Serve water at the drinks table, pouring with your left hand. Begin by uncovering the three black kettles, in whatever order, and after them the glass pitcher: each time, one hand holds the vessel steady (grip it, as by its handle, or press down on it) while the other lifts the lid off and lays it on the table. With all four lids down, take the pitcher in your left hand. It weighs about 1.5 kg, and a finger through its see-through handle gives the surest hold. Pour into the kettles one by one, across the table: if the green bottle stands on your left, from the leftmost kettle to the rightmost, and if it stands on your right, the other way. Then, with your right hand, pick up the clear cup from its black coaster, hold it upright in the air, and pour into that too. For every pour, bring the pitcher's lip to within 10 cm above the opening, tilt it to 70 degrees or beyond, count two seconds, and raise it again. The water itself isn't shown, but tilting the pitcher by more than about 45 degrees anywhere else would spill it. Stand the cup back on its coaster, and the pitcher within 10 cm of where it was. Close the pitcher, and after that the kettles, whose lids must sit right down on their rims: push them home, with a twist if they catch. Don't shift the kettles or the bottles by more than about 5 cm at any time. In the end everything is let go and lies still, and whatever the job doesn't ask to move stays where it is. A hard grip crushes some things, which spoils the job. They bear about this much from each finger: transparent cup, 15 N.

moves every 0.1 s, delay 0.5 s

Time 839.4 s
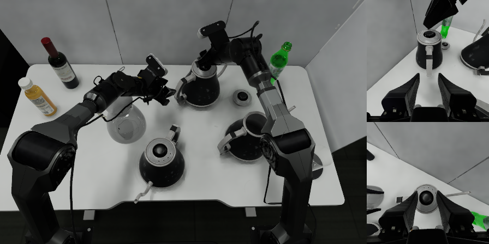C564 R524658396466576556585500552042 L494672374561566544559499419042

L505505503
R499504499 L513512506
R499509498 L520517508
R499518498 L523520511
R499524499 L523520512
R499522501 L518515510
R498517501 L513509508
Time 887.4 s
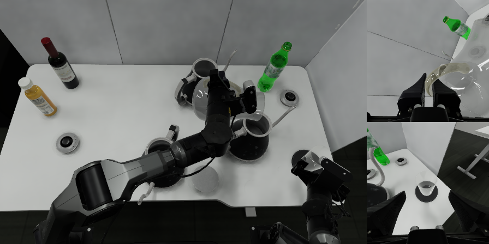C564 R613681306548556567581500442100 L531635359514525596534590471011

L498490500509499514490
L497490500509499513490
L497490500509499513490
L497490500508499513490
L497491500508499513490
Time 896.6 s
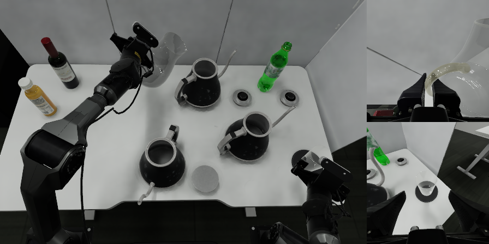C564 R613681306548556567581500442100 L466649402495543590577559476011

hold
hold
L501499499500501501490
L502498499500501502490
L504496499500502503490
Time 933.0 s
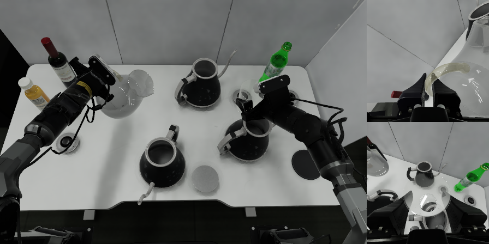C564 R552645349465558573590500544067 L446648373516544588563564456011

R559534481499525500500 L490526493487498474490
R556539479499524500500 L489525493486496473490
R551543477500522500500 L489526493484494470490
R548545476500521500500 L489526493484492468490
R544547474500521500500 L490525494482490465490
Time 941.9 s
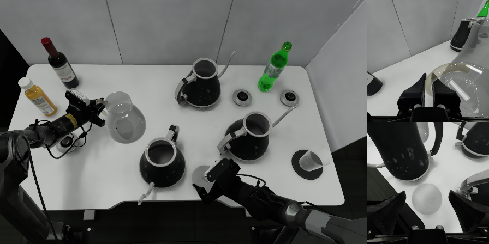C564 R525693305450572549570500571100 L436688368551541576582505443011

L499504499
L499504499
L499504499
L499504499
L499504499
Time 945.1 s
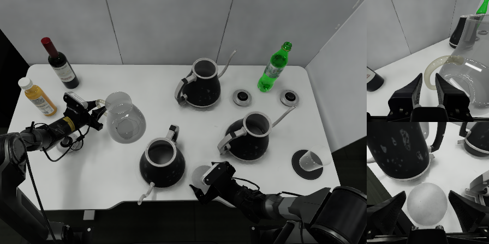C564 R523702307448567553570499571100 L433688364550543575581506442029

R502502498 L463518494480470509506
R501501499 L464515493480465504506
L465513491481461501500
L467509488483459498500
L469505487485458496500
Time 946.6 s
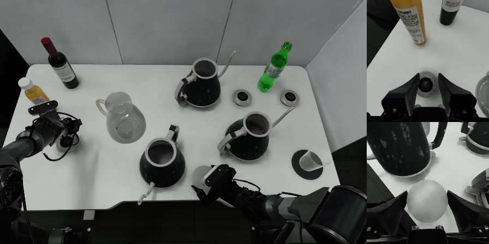C564 R524703305448568551570500571089 L401696343474588539586503552042

R496476505
R496481505
R496486504
R495489505
R495491505
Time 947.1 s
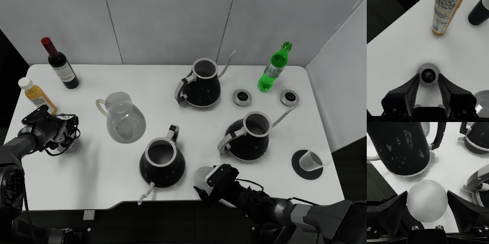C564 R525700304449570550570500571089 L401698337472593525565498576042

R494491505
R494491505502500502490
R495491506502500502490
R496493504
R497496502
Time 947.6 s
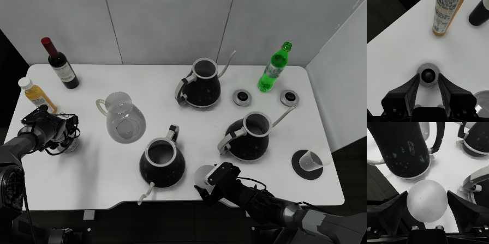C564 R525696304449571549570500571089 L401697337472593525564498577042

R499498501
hold
hold
hold
hold
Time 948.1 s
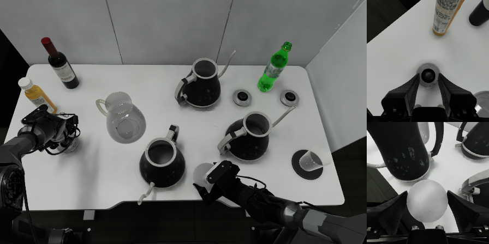C564 R524694305448569551570500571089 L401697337472593524563498577042

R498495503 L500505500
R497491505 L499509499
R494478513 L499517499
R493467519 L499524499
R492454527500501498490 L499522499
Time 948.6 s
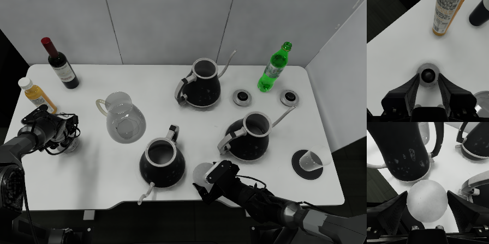C564 R524693305448569551570500572089 L401697337472593524563498577042

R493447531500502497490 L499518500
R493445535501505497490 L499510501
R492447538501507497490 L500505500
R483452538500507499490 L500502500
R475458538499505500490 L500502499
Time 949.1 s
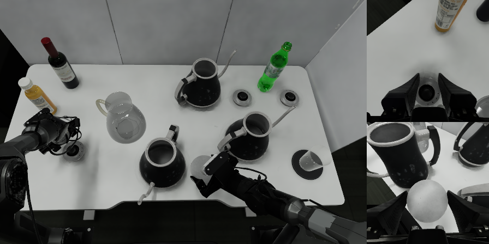C564 R521685310447568551570500572089 L401703336472593523562499579043

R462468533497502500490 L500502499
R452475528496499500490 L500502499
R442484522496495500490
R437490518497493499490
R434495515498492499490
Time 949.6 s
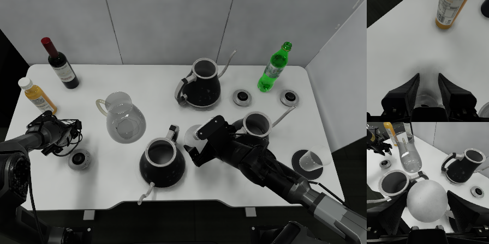C564 R515660326452567556574497567089 L401706337472593523562499579043

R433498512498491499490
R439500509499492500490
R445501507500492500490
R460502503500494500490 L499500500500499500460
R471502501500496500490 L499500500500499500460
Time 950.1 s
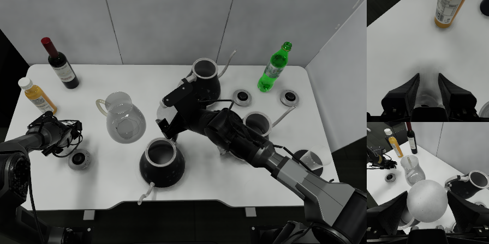C564 R496650338450568554573499569089 L401706336473593524563499578043

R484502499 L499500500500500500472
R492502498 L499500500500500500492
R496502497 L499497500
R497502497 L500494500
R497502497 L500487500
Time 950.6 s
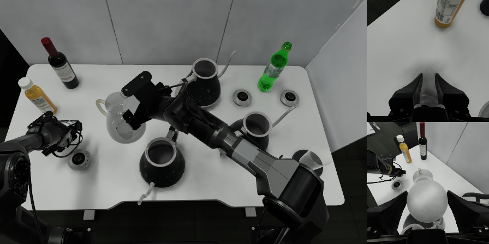C564 R472649344445568548565499576089 L401706336473593524563499578028

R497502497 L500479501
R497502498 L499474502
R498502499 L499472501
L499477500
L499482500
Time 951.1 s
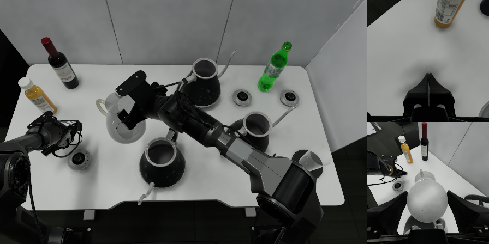C564 R469649344445568548564499577089 L401706336473593524563499577000

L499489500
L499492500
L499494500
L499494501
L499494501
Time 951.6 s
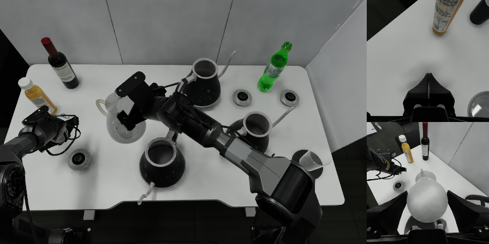C564 R468650343445569547564499577089 L401698337473593525564498577000

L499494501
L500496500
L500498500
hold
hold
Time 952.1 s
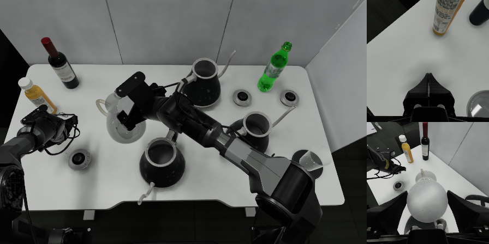C564 R468650343444569547564499577089 L401697337473593524564499577000

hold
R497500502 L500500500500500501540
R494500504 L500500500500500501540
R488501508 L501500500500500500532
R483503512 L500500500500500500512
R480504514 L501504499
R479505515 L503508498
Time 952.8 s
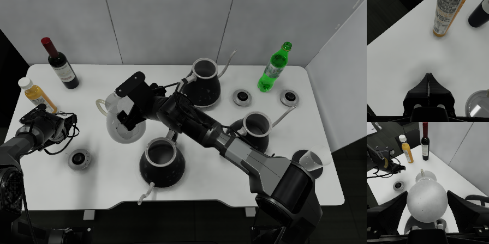C564 R468650343444569547564499577089 L401696337473593524563498578000

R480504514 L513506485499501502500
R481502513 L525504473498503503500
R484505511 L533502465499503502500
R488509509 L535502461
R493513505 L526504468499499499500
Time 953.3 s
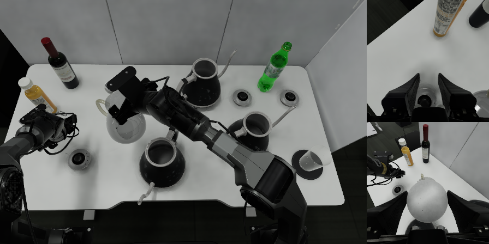C564 R462650348444568547564499577089 L401696337472593524562498578042

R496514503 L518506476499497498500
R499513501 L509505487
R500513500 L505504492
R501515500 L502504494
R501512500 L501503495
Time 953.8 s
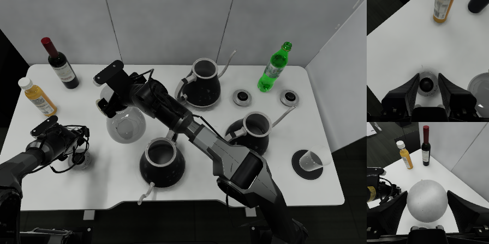C564 R454653354444568547564499577089 L411696326471593525564499577042

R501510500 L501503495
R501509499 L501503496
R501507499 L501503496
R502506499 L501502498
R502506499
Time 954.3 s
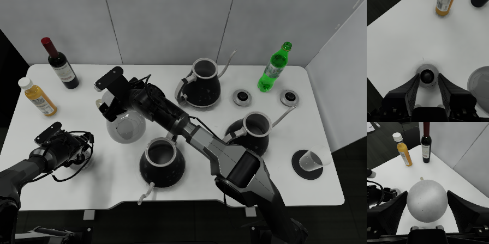C564 R453659354445570546564499577089 L415697323472593524562498578042

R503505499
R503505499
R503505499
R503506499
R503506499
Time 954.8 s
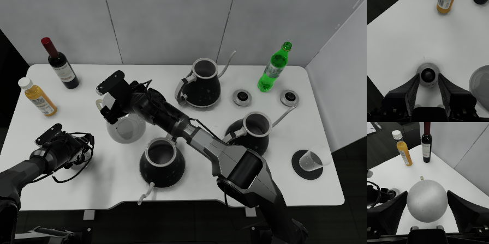C564 R453663354444568547563499577089 L415698321472593523562499578042

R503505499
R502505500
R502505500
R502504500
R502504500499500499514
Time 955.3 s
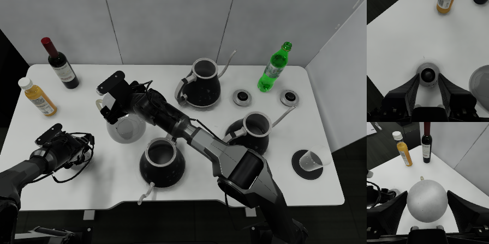C564 R453663354443568547563499577089 L415698321472593523562499578042

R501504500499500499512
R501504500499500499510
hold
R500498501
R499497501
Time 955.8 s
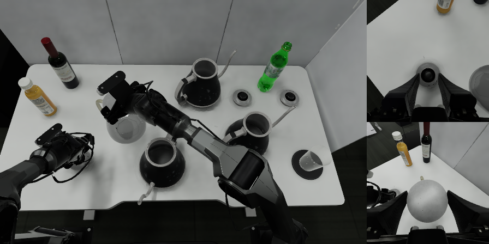C564 R453663354443568547564500577089 L415698321472593523562499578042

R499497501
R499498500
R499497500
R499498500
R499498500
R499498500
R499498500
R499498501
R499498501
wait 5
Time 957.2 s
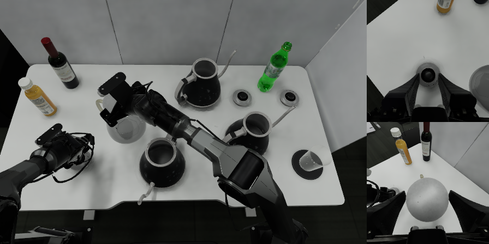C564 R454664354444569546564500577100 L415698321472593523562499578042

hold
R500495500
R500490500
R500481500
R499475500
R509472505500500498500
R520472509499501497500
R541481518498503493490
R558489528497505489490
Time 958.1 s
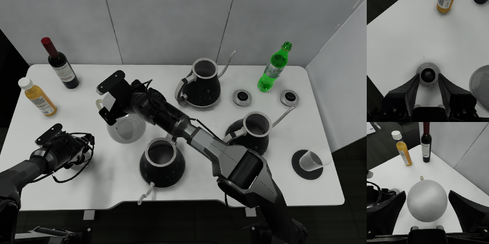C564 R453662354444568547564500577100 L415698321472593523562499578042

R570498532498505486488
R575500533499504485493
R576505530501502484491 L498504500
R577512528501500483494 L497508500
R577517525501499481491 L497516499
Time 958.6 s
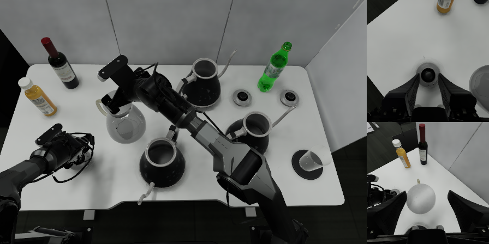C564 R460652358448571547565498576093 L415698321472593523562499578042

R578518524501499481494 L498523499
R579520521500499481492 L499521501
R579521518499499481494 L500517502
R578524516497499483491 L500509502
R577526514496499485494 L500505501
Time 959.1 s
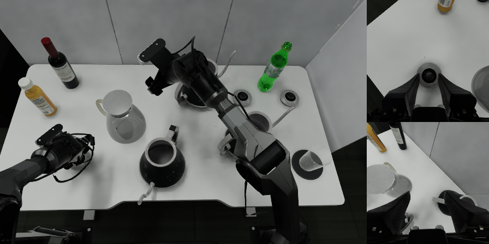C564 R490653372465580548566485573077 L414699321471593522563501578042

R574533512495501489491 L500502500
R571538512494503493493 L500502499
R565543513494509500491 L500502499
R560548514495513506494 L500502499
R553554514495520513492 L500502499
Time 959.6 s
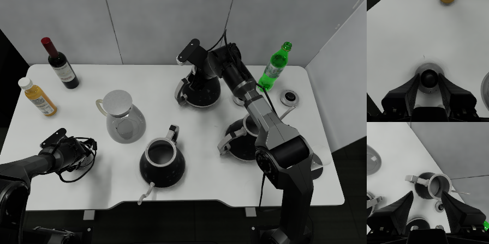C564 R521662381484587546560471575064 L414706321471593523563500578042

R548556514496526518494 L500502499
R539548512498528519495 L500502498
R531540511499529520500 L501502498
R521528507499523515500 L501502498
R513519504499517511500 L501502498
